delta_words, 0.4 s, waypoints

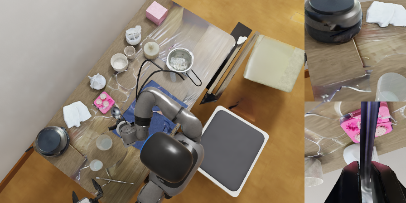R -144 1057 183, -32 82 47, -90 -12 -42, 7. L -269 1010 -89, -51 30 80, 83 -5 55, 82. Camera 1202, 0 97 25, 100 0 0

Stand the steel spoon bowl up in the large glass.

R left 78 up 42 near 51 tipaway 15 ccw 23 tipleft 11 close 7 L right 0
